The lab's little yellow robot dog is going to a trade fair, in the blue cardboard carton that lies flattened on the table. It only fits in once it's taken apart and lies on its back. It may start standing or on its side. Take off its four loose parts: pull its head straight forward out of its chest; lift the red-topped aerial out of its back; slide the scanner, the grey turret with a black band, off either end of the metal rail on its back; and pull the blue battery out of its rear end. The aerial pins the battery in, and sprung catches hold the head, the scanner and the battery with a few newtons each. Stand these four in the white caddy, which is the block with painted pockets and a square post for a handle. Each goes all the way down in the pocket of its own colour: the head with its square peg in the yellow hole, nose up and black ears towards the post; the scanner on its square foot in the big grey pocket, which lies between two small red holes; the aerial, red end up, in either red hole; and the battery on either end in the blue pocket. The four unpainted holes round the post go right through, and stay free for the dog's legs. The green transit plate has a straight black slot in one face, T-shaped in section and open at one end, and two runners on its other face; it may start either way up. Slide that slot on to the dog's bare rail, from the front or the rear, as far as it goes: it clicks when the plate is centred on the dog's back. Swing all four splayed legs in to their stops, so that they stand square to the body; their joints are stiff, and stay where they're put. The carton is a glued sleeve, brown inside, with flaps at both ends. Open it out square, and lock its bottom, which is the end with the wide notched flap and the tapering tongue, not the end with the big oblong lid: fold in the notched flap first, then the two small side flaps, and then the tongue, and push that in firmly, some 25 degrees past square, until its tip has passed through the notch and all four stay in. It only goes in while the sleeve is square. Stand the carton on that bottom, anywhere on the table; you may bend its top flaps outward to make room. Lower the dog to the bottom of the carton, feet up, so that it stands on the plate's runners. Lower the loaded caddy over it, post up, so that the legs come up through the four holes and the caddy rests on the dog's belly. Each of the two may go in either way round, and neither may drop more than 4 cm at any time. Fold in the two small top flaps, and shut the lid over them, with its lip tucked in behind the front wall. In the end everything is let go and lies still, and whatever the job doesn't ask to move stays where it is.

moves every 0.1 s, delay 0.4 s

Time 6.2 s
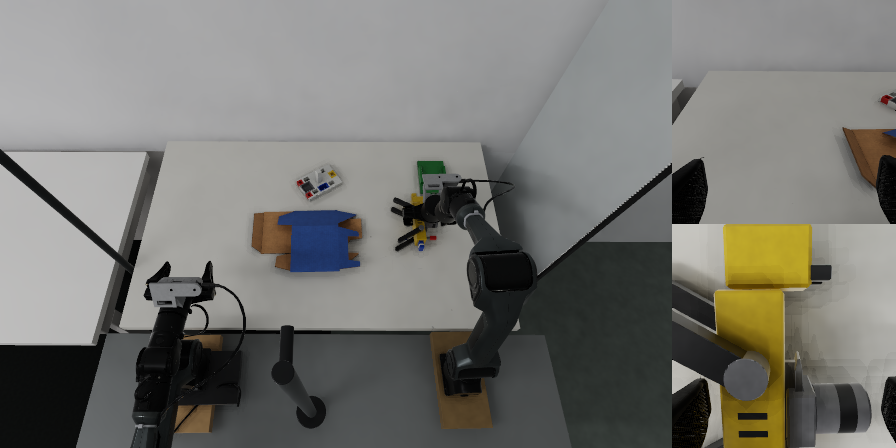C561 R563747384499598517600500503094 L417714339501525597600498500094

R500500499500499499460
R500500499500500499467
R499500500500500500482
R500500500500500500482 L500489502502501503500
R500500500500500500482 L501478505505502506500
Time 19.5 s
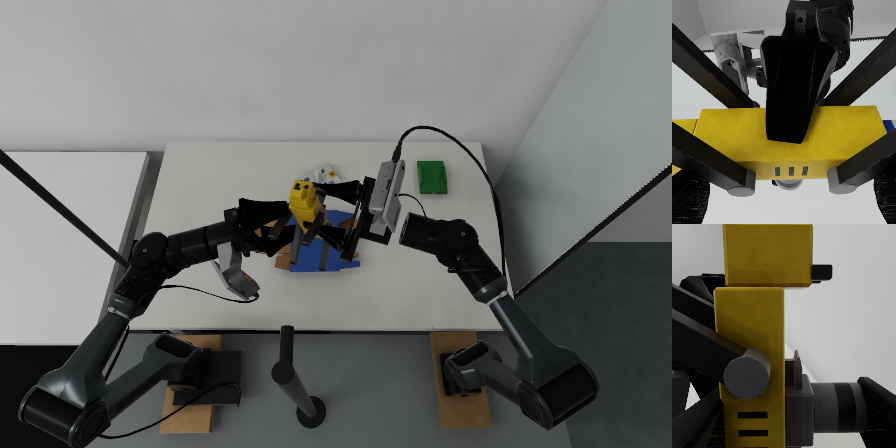C561 R491641335404495528529484595065 L483644330596484521514598510091

R501500504 L502500494
R501500504 L501500494
R501501504 L501500495
R501501504 L502501495
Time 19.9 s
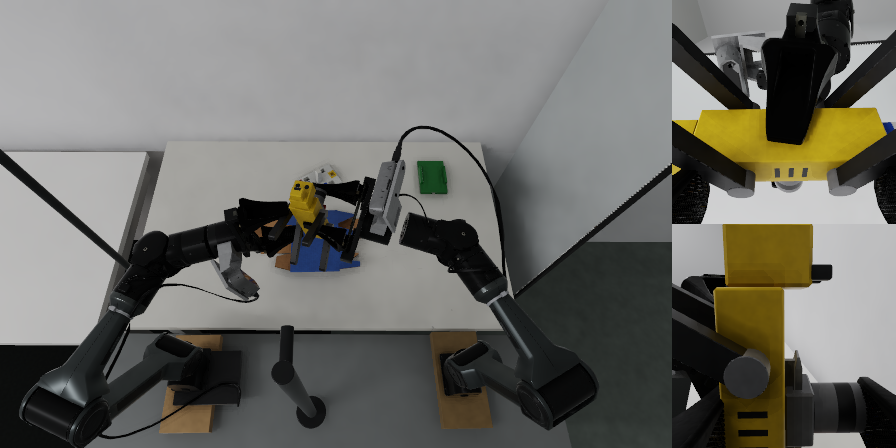C561 R491641334404494528528484595065 L483644330597483519515598510092

R501501504 L502501495
R501500504 L501500495
R501501504 L501500495
R501501504 L501501495
R501500504 L502501496
R501500504 L502501496
R501500504 L501501495500502500460
R501501504 L501500495500502500460
R500501503 L501500497500502500461
R500501502 L501501499500501500473
R500501502 L501501498500501500473
R500501502 L500500498500501500473
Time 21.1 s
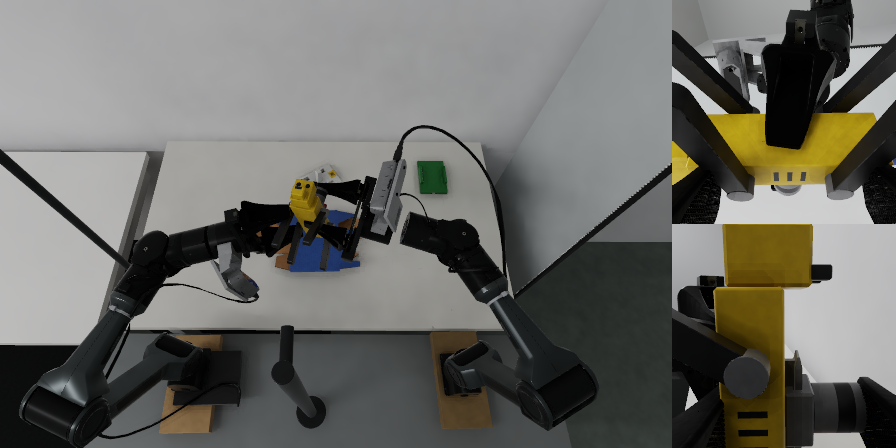C561 R491641335404494528529484594065 L484644329597483518515598509073

R499501502 L500500498
R500501502 L500501498
R500501502 L500501498
R500501502 L500501498
R500501502
R500501502
R500501502
hold
R500501502
R500501502
R500501502
R500501502
R500501502
R500501502 L501501499500501500514
R500501502 L501501499500501500511
R500501502 L500501499500500500508
R498500493 L497501511499494500500
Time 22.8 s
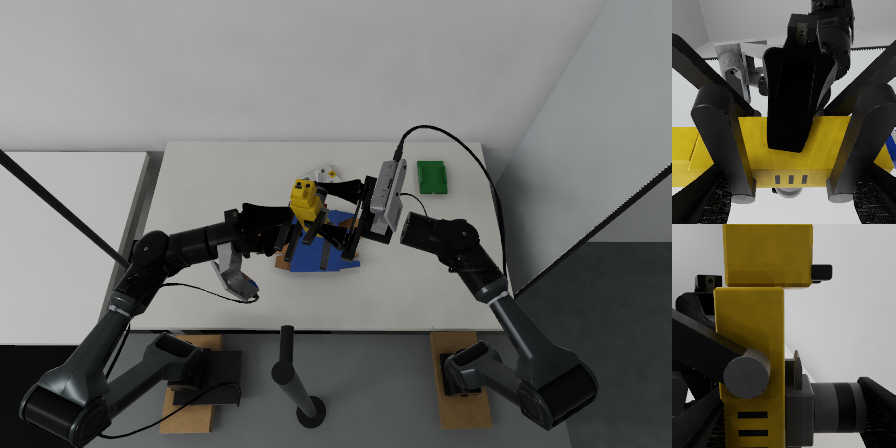C561 R491641335404494528529484594065 L484643329597483518515598509067

R497499487501495500490 L497500515499493500500
R497499487501495500490 L497500514499493500500
R497499488501495500490 L497499511499495500500
R498499490501496500490 L498499507500497500500
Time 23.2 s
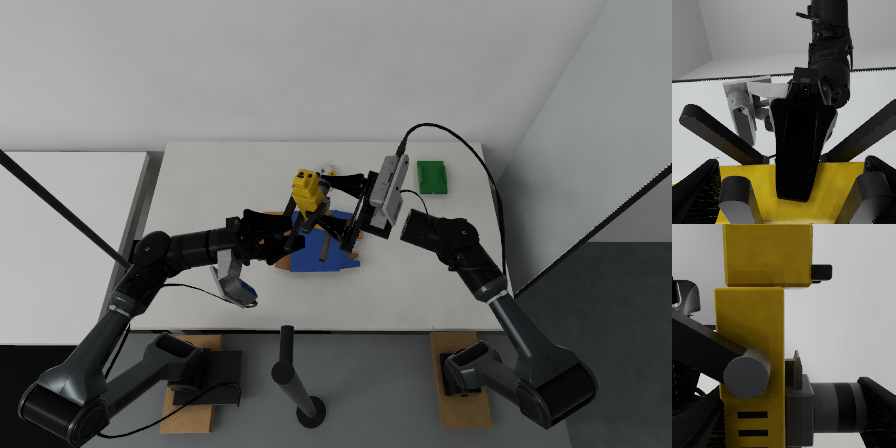C561 R492641339406495535535486593065 L485644324598483510516598509078

R499499493 L499499503
R499500497
hold
hold
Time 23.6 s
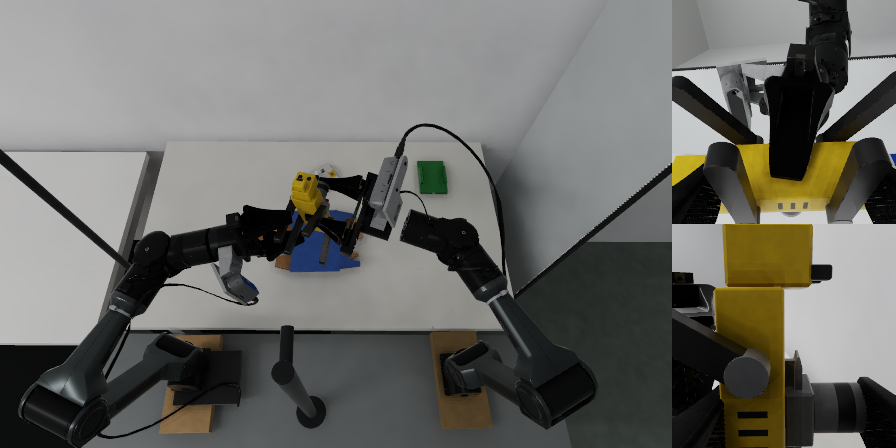C561 R492641338405495532532485594065 L484644327598484515515598509078

hold
hold
hold
hold
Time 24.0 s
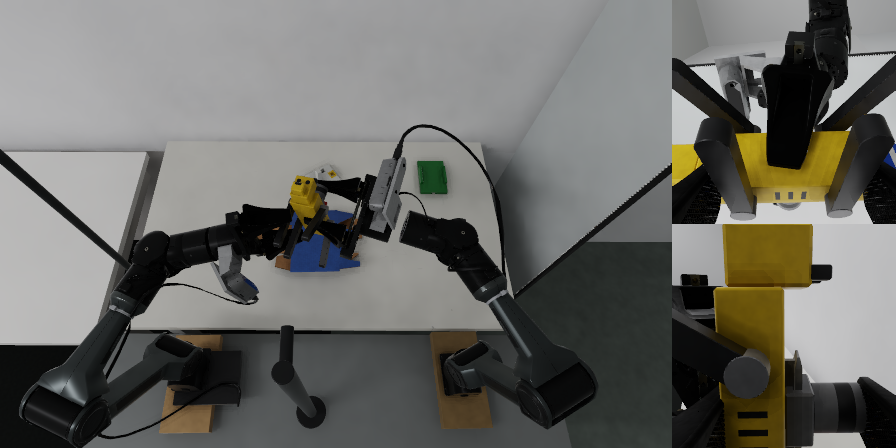C561 R491641336405495530531485594065 L484644328597484516515598509078

L500499499500500500461
R500500500 L500499499500500500461
R500501500500501500526 L500499500500500500473
R500501500500501500526 L500500500499500500473
R500501500500501500520 L500500500499500500473
R500503502
R500504504
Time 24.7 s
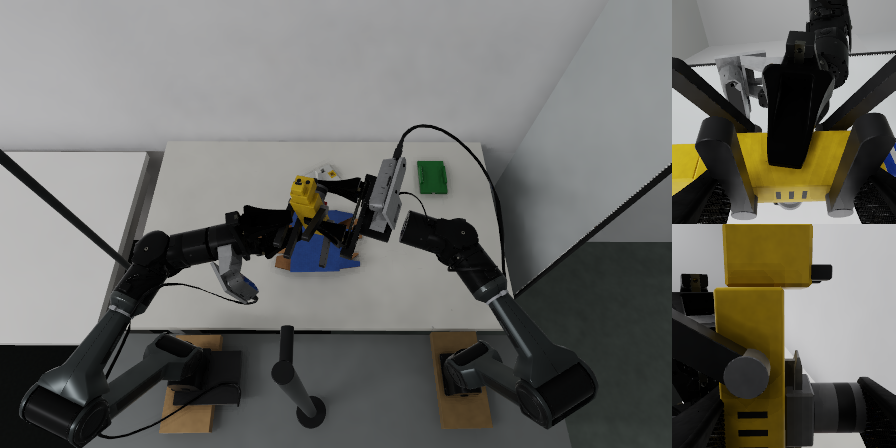C561 R491641336405495530531485594067 L484644328597484516515598509067

R500504504
R500504503
R514504503500503499500
R527504503501505499500
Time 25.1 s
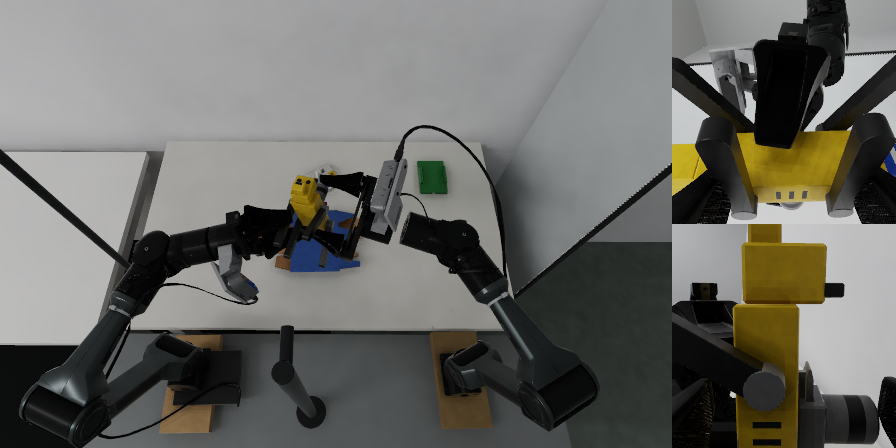C561 R491640335405493529530485594090 L484644328597484516514599509067

R533503499501504500500
R530503492
R522504485499496499500
R516505481498493498500
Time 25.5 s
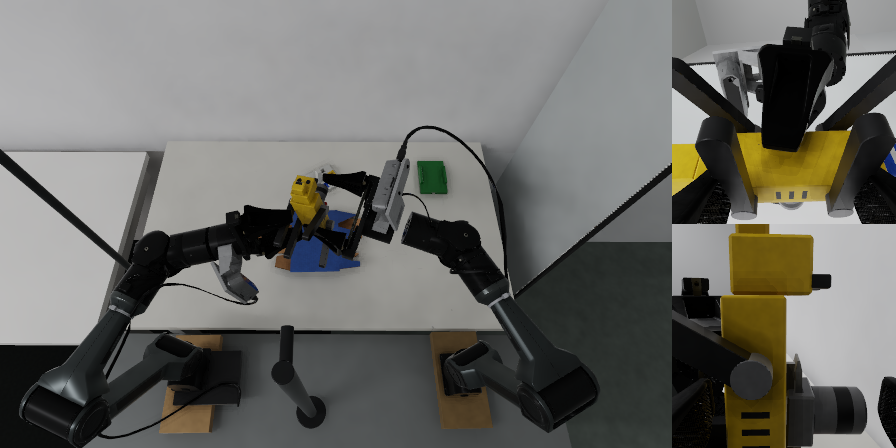C561 R494641337406494533534485593090 L484644328597484516514599509067

R508506485498493498500
R503505492498496499500
R499508501490497504500 L496504514504493501490
R498511506482497508500 L492510528508487503490
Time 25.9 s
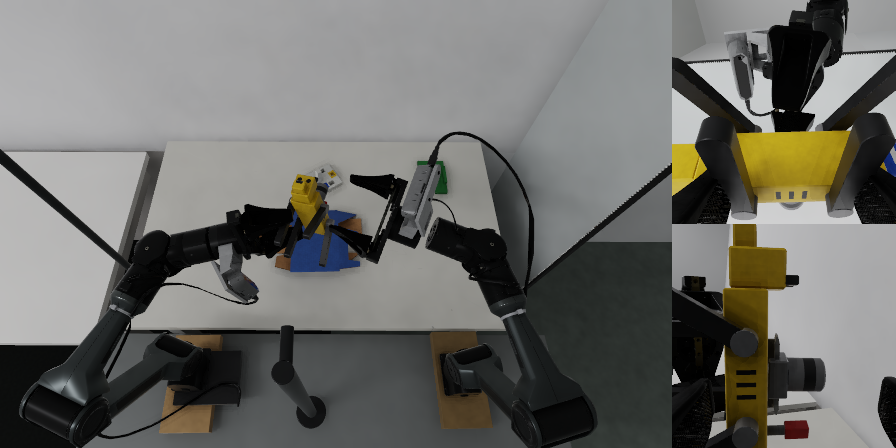C561 R504641335407493535536483592090 L484645328597485516514599508067

R498510507483498508500 L492510527508487503490
R500505510482499510500 L493511529509486504490
R501502512481499512500 L494512529511486504490
R501502513478498514500 L496510530514484504490
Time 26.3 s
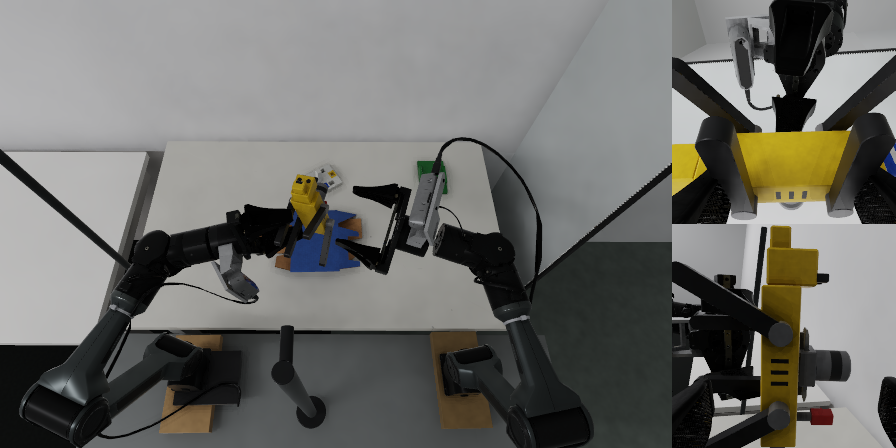C561 R505642330405494530530485594090 L484645329597484518514598511067

R501503514477498514500 L497507528516483503490
R500504516477497514500 L494502526517482503490
R499506517477497513500 L491499525517481504490
R497507517477496513500 L492497515513486503490
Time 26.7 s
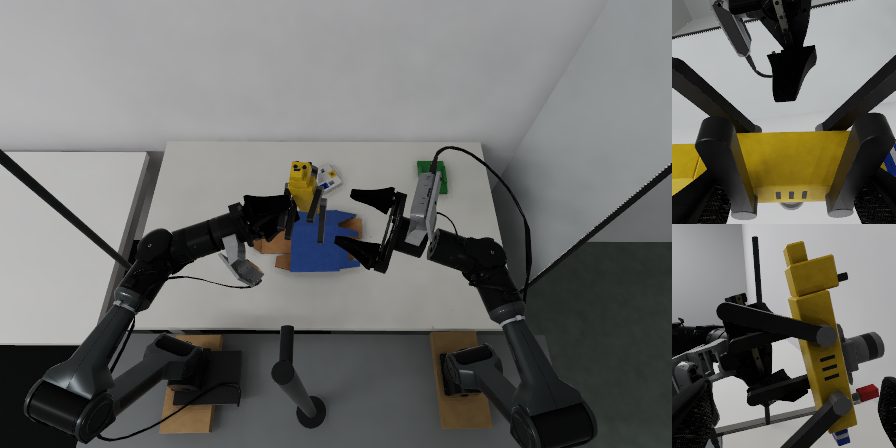C561 R505644332405489530529506595090 L482649340594486532507597522067

R496508517477496512500 L496496506509492503490
R495509517477495512500 L500495496507499502490
R494509517478495512500 L503494491506502501490
R493508516479494512500 L504493488506504501490
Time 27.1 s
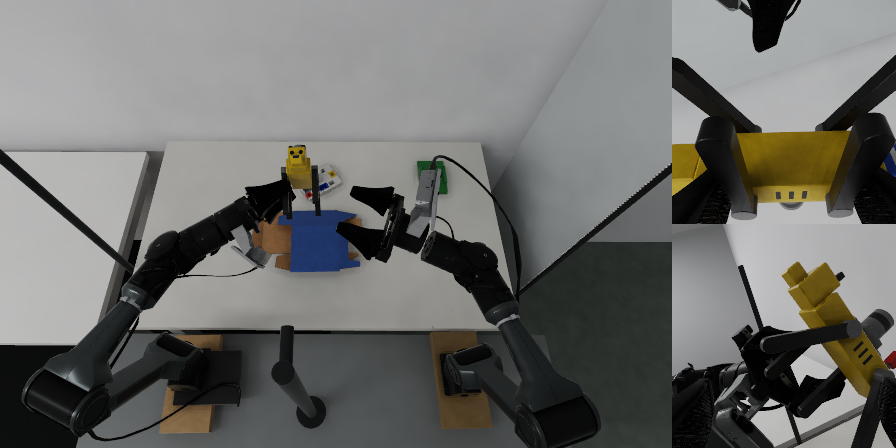C561 R505644336407482533526531591090 L479651351585483550497593536067

R491508514480494512500 L504493488506504501490
R489506512480493512500 L504494488506504501490
R487505511481493511500 L504494488506504501490
R485503509483493511500 L504494488505504501490
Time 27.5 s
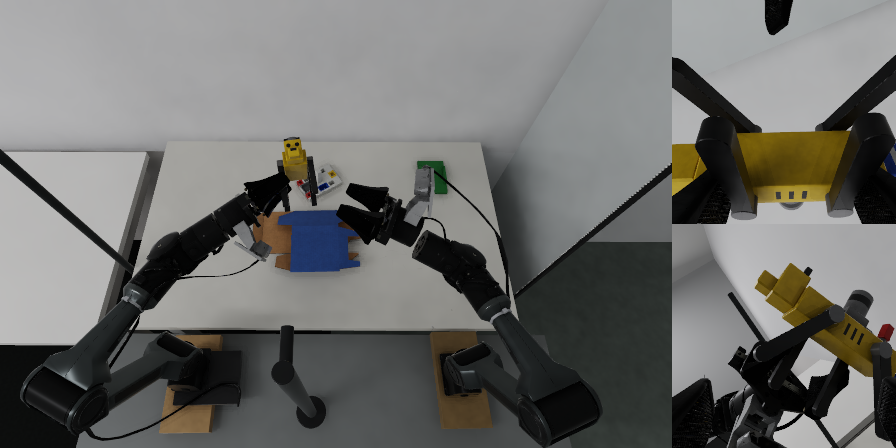C561 R504647342410478537518557580090 L478651354581484556492592538067

R484500505487493510500 L503494490504504501490
R485496501491494509500 L502495492503503500490
R489492498496495507500 L500495495
R492489496499496506500 L498495498
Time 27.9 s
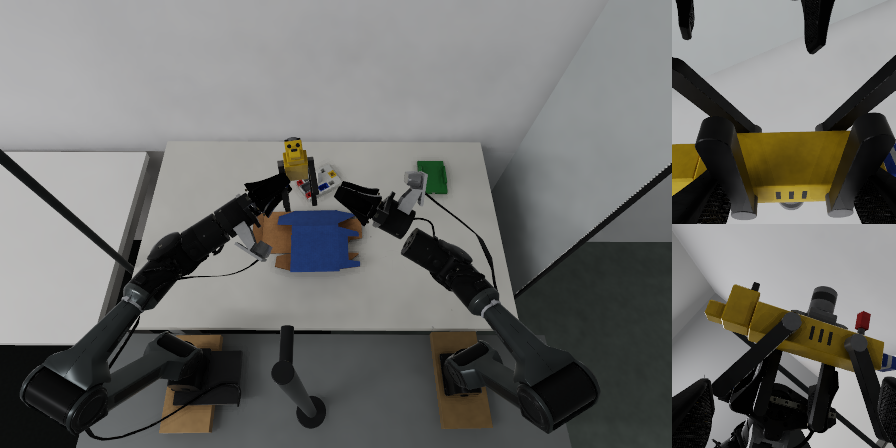C561 R502650348412476542508578562090 L478651353582483555492592539068

R493488495501497506500 L498497500
R493487494501497505500 L498499501
R494486494502497505500 L499499502
R494485492504496504500 L499500501
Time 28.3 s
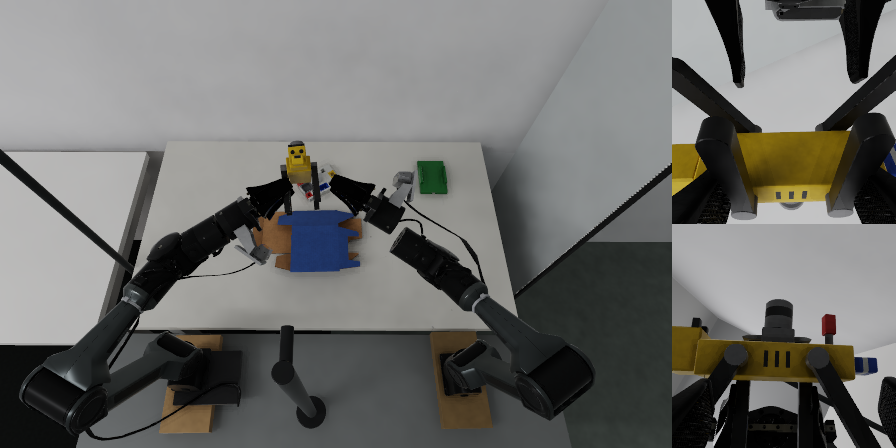C561 R499653354415477546501589546090 L479650351584482552493590542068

R493484489507495503500
R493483486509495502500
R492483483511494501500
R492483482511494501500
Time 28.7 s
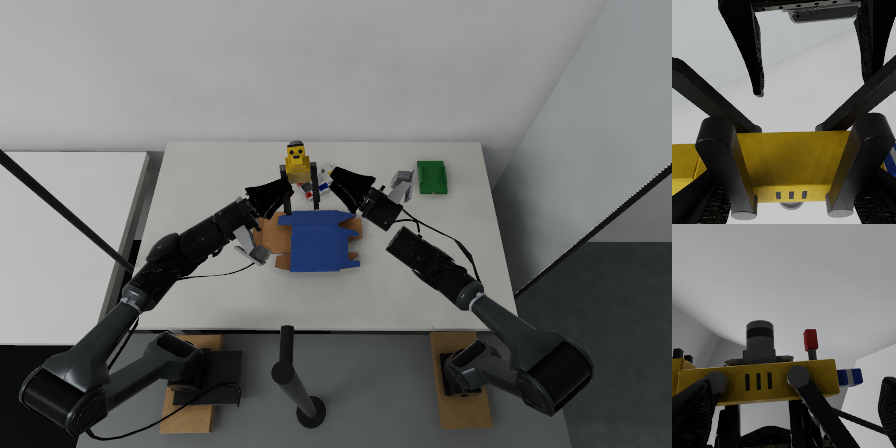C561 R499654357417477552497593537090 L479650351584482552493590543068

R492483482511494500500
R492482482512494500500
R493483483511494501500
R495487485509495501500
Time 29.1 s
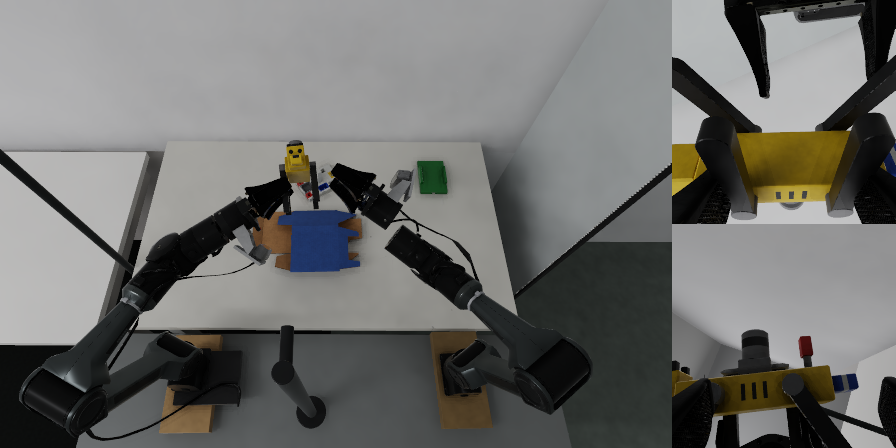C561 R499655358418477553496594534090 L479650351583482552493590543067

R498491490506497501500
R500495496
R501498499
hold
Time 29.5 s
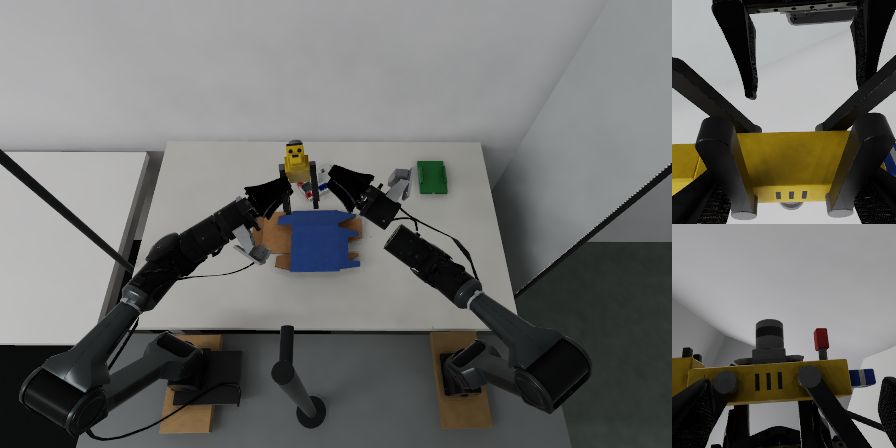C561 R498652356416474549495592539090 L479650351583481552494590543067

R501500501
R501500502
R501500501
R501500501
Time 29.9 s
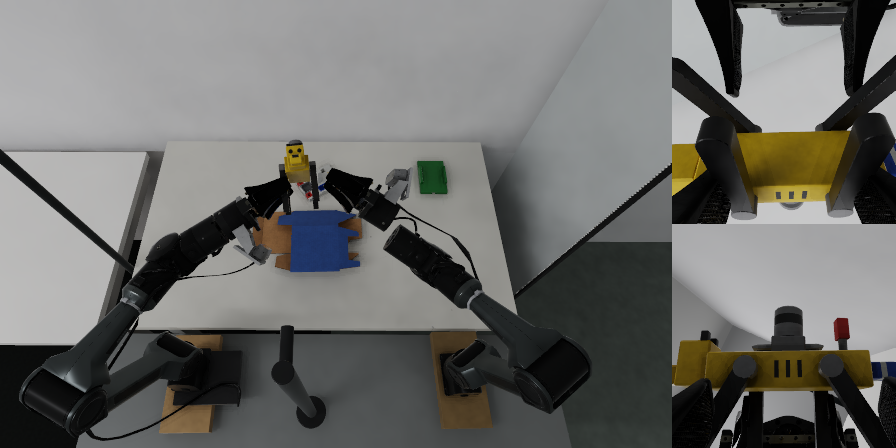C561 R497650354415472545493590543090 L479650351583481552494590543068

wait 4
R497493509501498498490
R494485517502496496490
R487488512501492494508
R481498502499489493513
R481504496498489494508
R487505497498493496500
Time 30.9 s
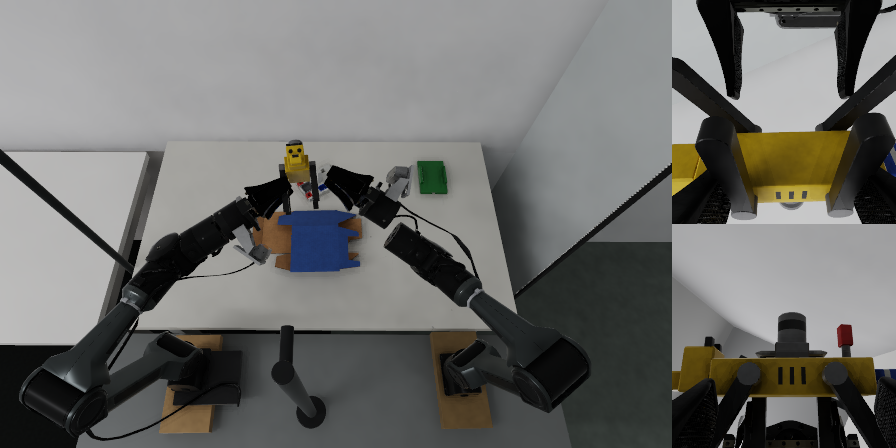C561 R497648356415472545493590544084 L479650351583482552493590543068

R491503502498497498500
R494500506
R495500507497501500500
R497501505497501500500
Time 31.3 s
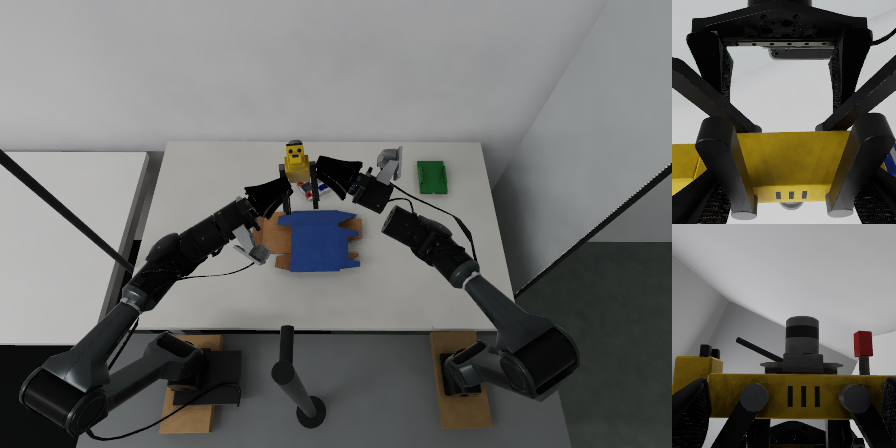C561 R492646357409477536495589545093 L479650351583482552493590542068

R498502504497501500500
R499503505497502500500
R500503505497502500500
R500504502497502500500
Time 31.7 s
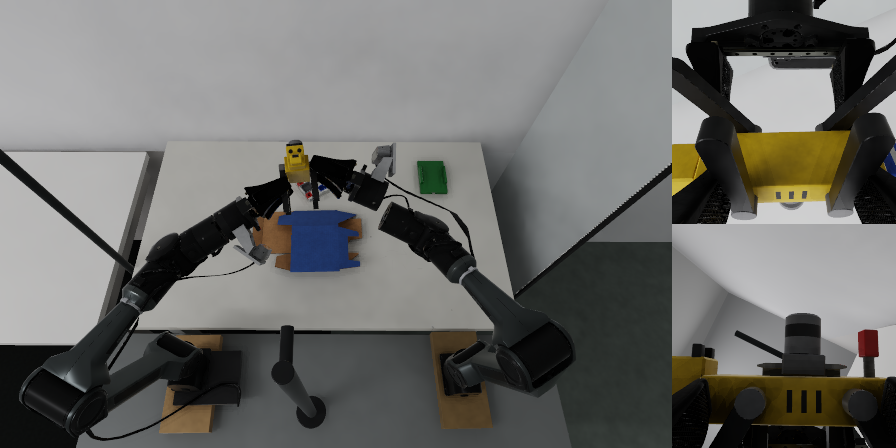C561 R490646357408478533495589546093 L479650351583482552493590542068

R500505499497502500500
R501506496497501500500
R502506496
R502504496
R502501497
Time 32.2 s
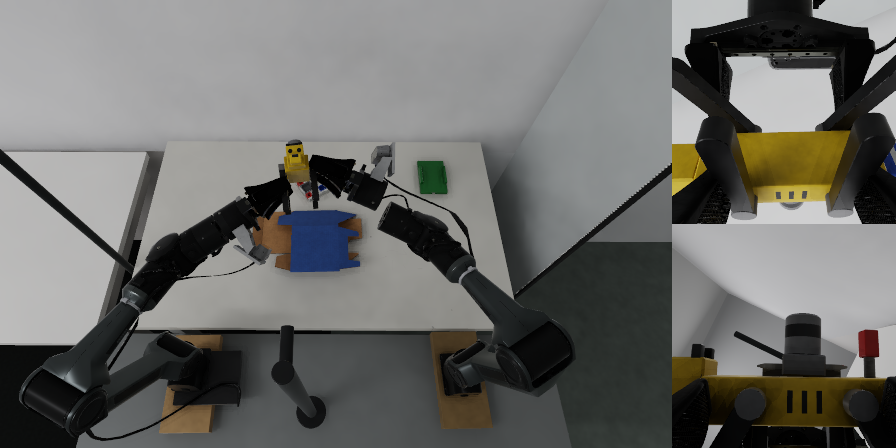C561 R490646357409478534496589545093 L479650351583482552493590542068

R502500498
R502500498
R501500498
R501500498
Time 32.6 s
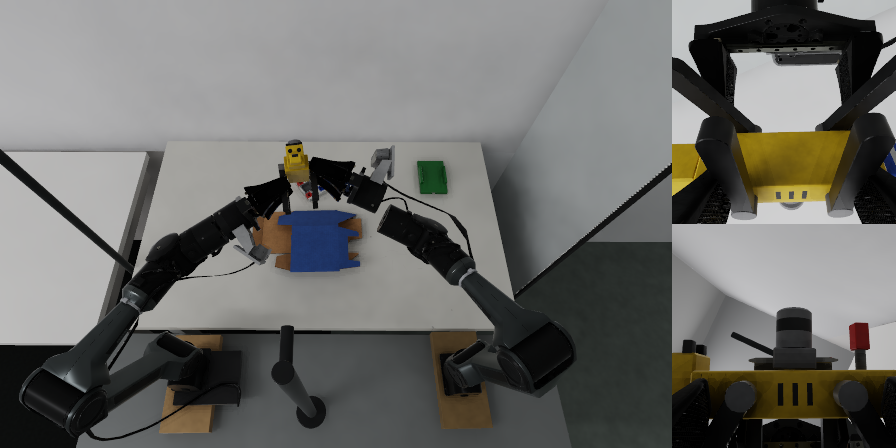C561 R490647357409479535496590543093 L479650351583482553493590542068

hold
hold
R500500500500500500462
R500500500501500500462
R500500500501500500474
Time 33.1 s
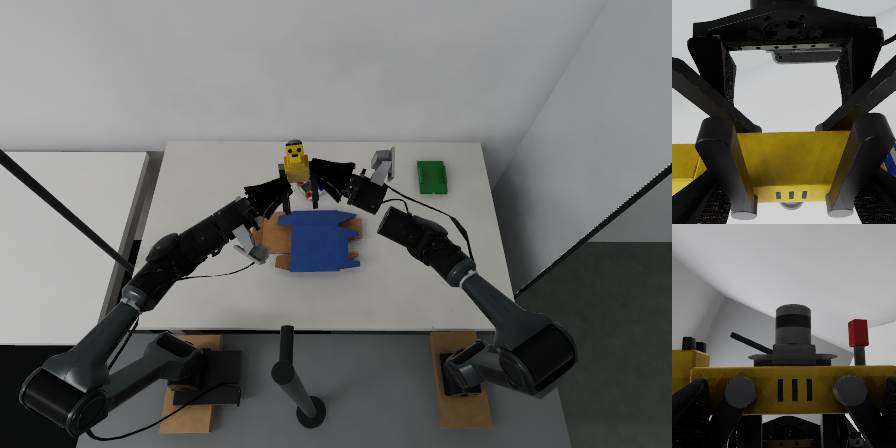C561 R490648356409479535496590543093 L479650351583482553493590542068

R500499500500500500486
R500500500500500500486
R500500500500500500486
R500499500500500500523
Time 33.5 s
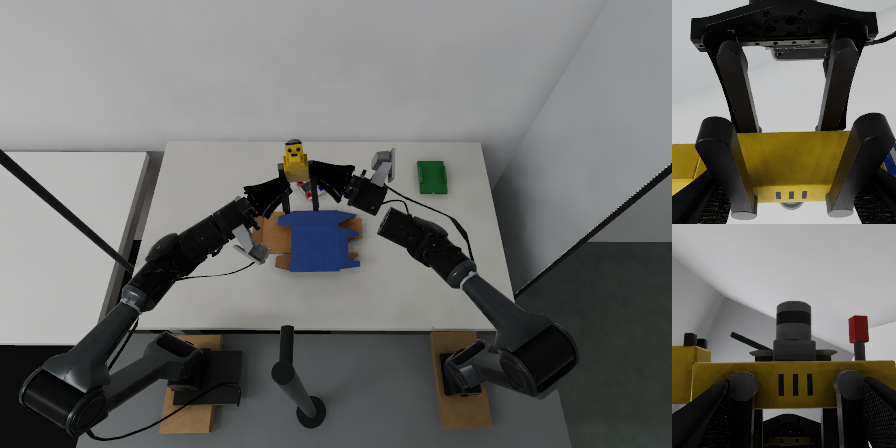C561 R490648356409479535496590543070 L479650351583482553493590542068

R499499500500500500523
R500500500500500500516
hold
L499501502
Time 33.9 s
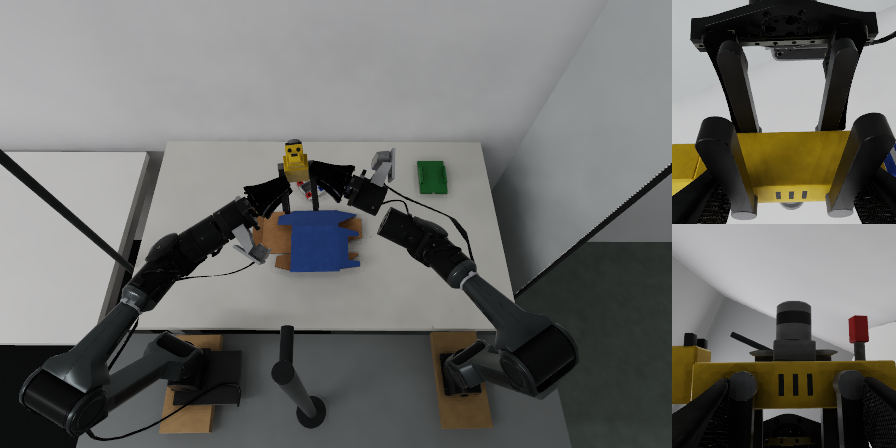C561 R490648356409479535496590543073 L479650351583482553493590542068

L499501502
L499501502
R499501495 L499501502
R498503492
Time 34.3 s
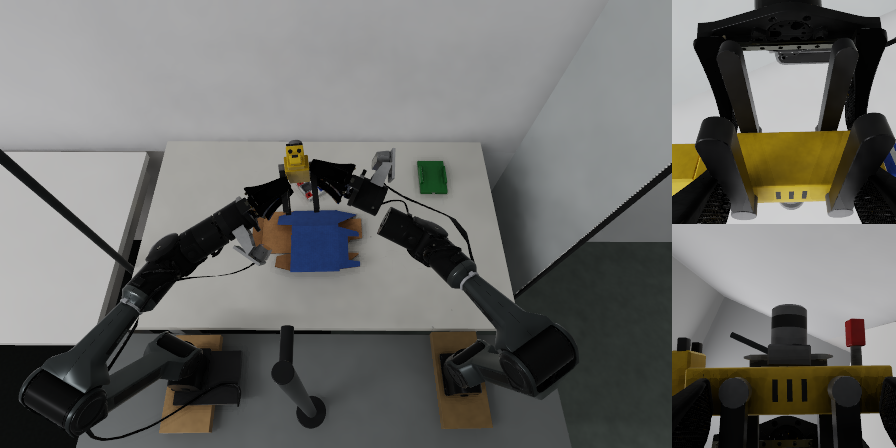C561 R490648356409479536496590543091 L479649351583481552494590543068

R499505491
R499505490
R499506490
R500505492
R500506493
R501505496
R501504499
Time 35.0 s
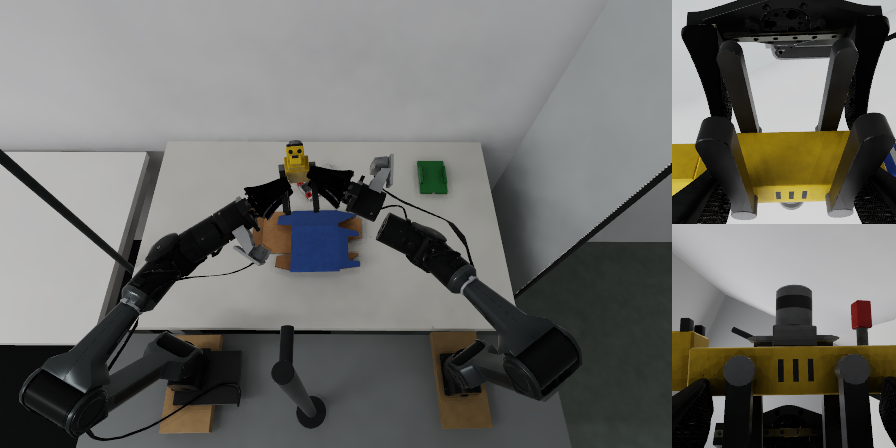C561 R489649353409479535496590543091 L479650351584482552493590543068

R502502501
R501502501
R501502501
R501502501
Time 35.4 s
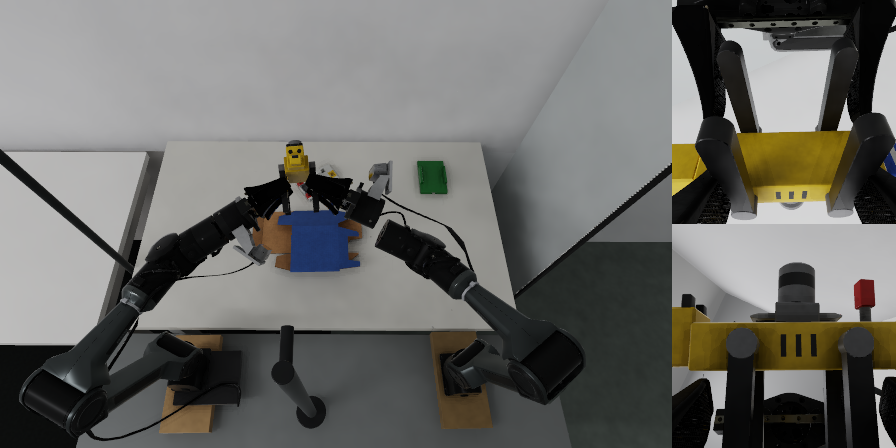C561 R489650350409479535496590544091 L479650351583482552493590543068

R501502500
hold
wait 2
R500500500500500500460
R500500500500500500460
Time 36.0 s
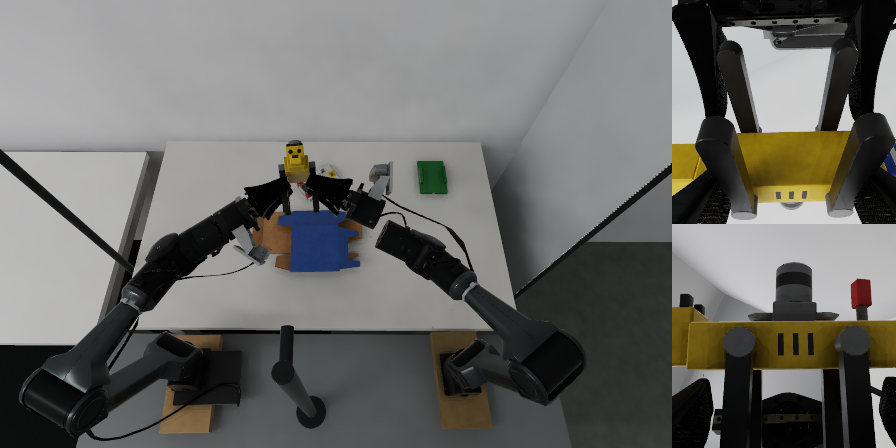C561 R489650350409479535496590543091 L479650351583482552493590543068

R500500500500500500463
R500500500500500500473
R500500500500500500473
R500500501500500500473
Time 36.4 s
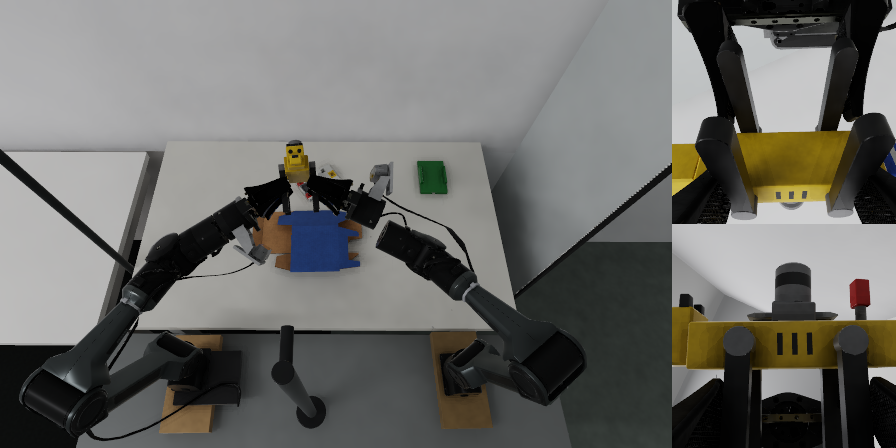C561 R489650350409479535496590543073 L479650351583482552493590543068

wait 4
R500500500500500500521
R500500500500500500522
R515501498500501501517
R529503495501502501500
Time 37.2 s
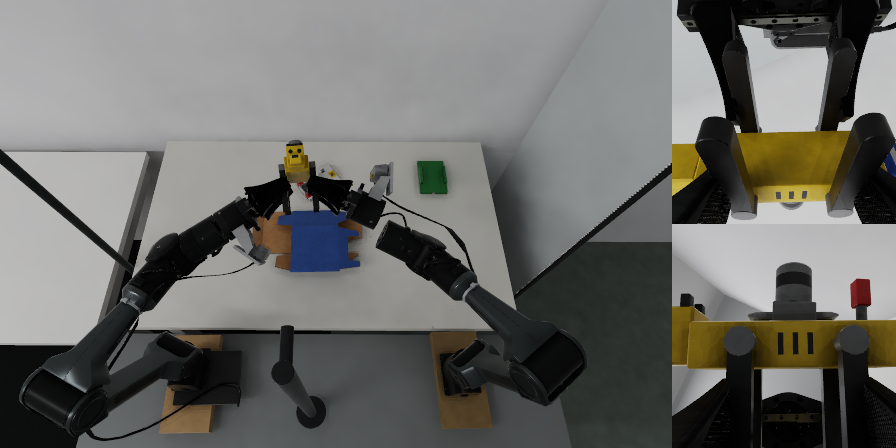C561 R489650350409479535496590543068 L479650351583482552493590542068

R531503493
R524497502500504501500 L506513505497499505490
R517492514498506501500 L512526509494497510490
R514491529495511502500 L512536514492495513490
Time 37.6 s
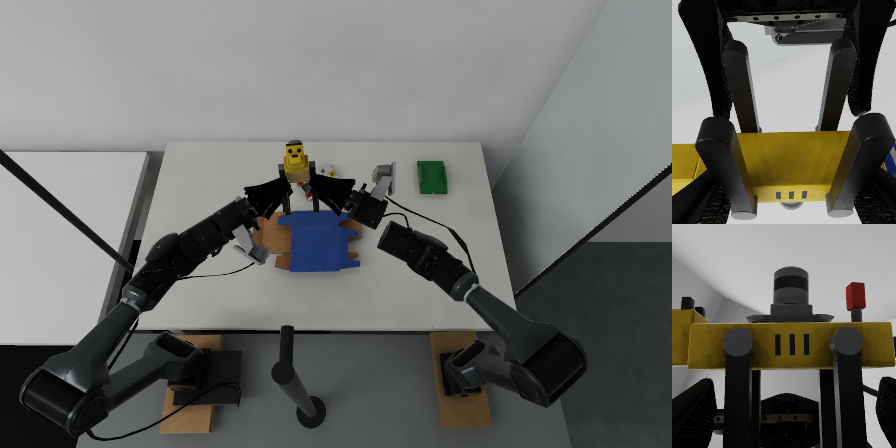C561 R492651351409479537497590543088 L479650351583481552494590542068

R512491540493514502500 L509540516492493515490
R510493540492514502500 L505534514494493514490
R509497545490515501500 L503535512495493516490
R509500547489516501500 L502537512496493517490
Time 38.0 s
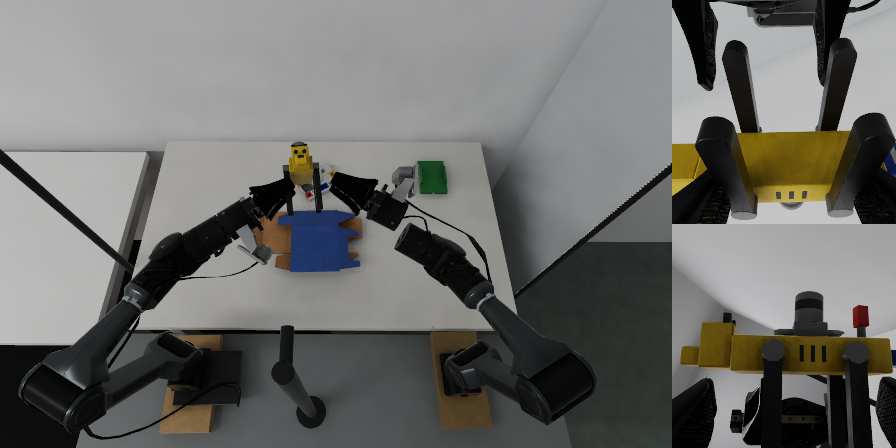C561 R500649352412478542497590543088 L481654353583487554489592538067

R506502538491513500500 L501530509498494514490
R506505537489513499460 L499531509498493516490
R506506539488514499460 L497534510499492519490
R503504528491510499460 L497527507500494515490
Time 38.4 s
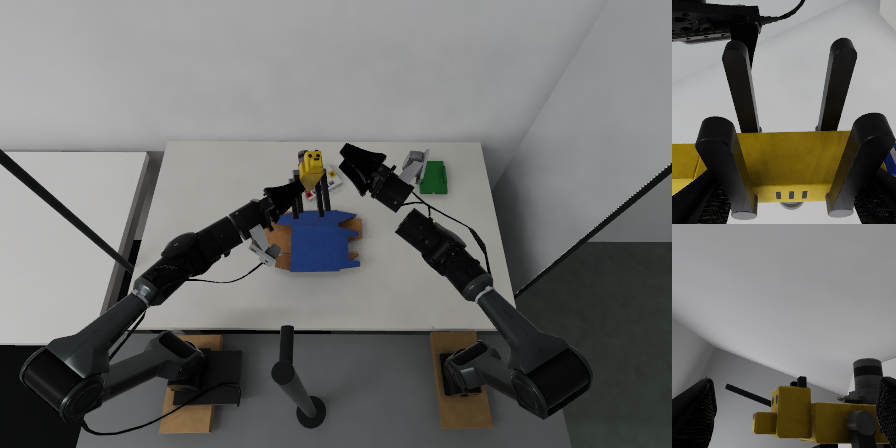C561 R504646364421479557501594535088 L482665358579505562472592528067

R503508527489509498480 L494527507501493517490
R502509527487509498492 L492528507501493519490
R500513528485509497500 L489531509502491523490
R498517526483508497500 L486531510503490524490
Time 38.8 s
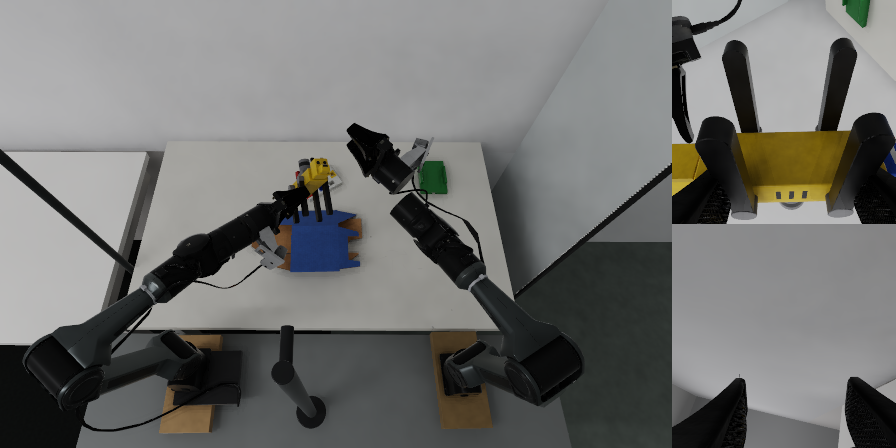C561 R508647377432487572504598521049 L482676362571520567457588520067

R494521521482506497500 L484526509506490525490
R491521516481504496500 L482520509508490526490
R487521509481502496500 L480514509510490526490
R484522503481499496500 L478510510512490526490
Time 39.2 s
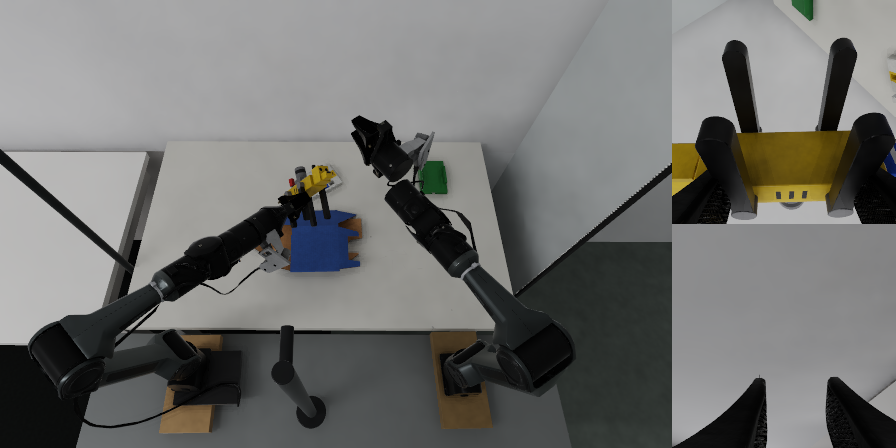C561 R510652387441502581504600501035 L480686364560534573441580511067

R481521497482497495500 L476502511515490526490
R479519493483495494500 L475496511517490526490
R477518487484493495500 L475490510518489526490
R475517483484491495500 L473485510520488526490
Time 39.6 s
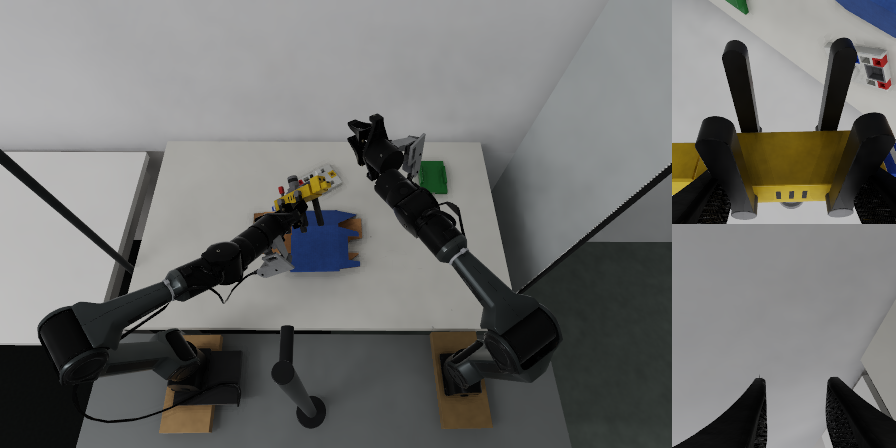C561 R508662392447525581503596472035 L476696366542546578424565503067

R475514480486490495500 L471476511522488524490
R478510480488490495500 L470469513523488522490
R482506482491491496500 L472465513523489519490
R488503485494492497500 L478468511520493515490
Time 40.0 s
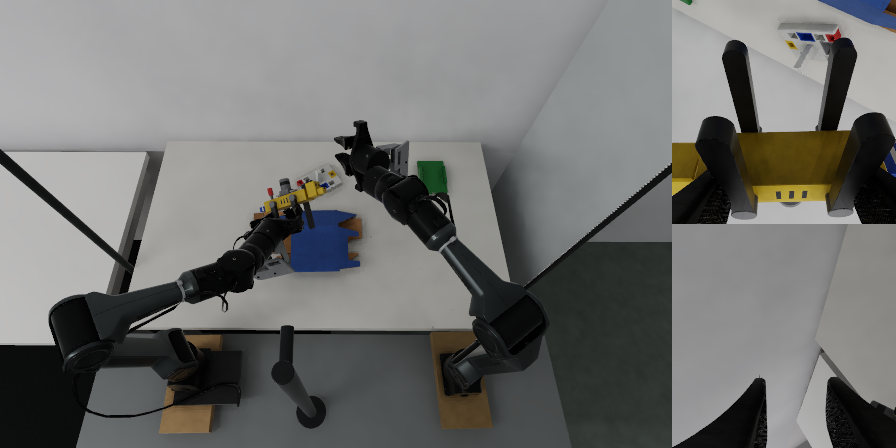C561 R501672389444546568506585448035 L471700366525549584412547498067

R492501487497493497500 L485470510517496511490
R494500489498494497500 L489471509516498510490
R496499491499495497500 L490472509515499509490
R497498492500496497500 L490472509515499509490
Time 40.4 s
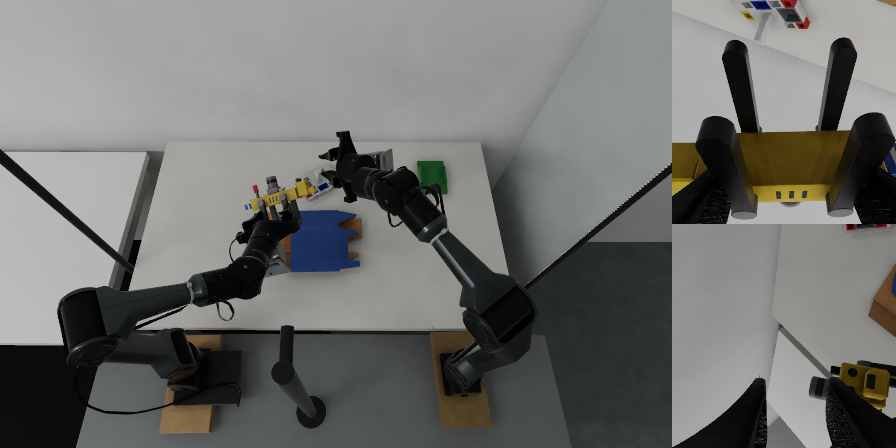C561 R493678382438559552513573433035 L465699367508544589406534492067

R498498492500496497500 L490472509515499509490
R498498493501496497500 L491474508514499509490
R497498493500496497500 L493477507513500507490
R498498494501497498500 L495481505510501506490
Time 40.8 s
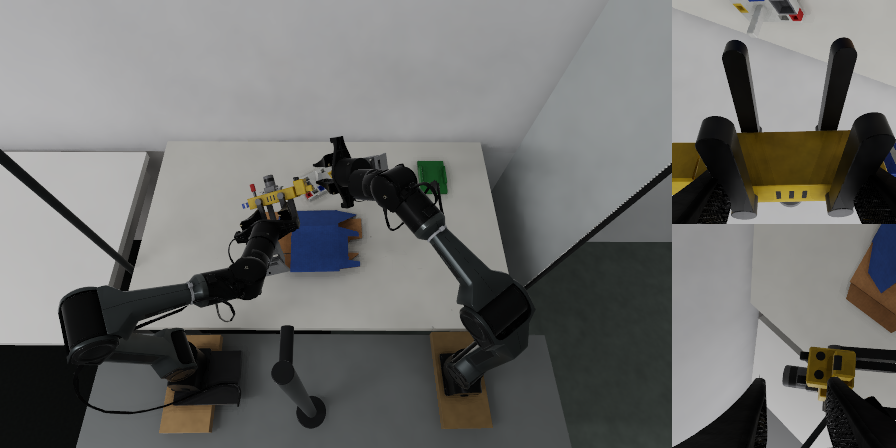C561 R491680378436563545517568429035 L465698367507543590406533491067

R499497496502498498500 L498486504508501504490
R501496499503499498500 L499490502505501503490
R502496500503499498500 L499494501503501502490
R502496500503499498500 L499497500
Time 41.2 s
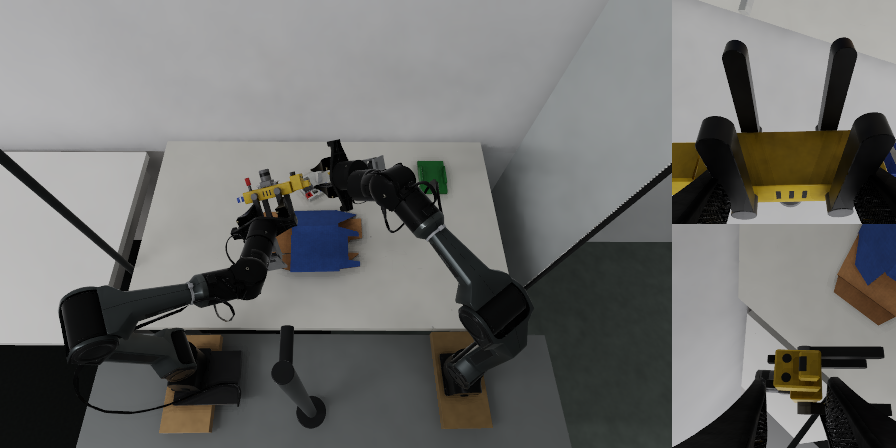C561 R490681376436565540520565427035 L463695369503537593404528492067

R502496500503499498500
R502495500503499498500
R502496500503499499500
R502497500
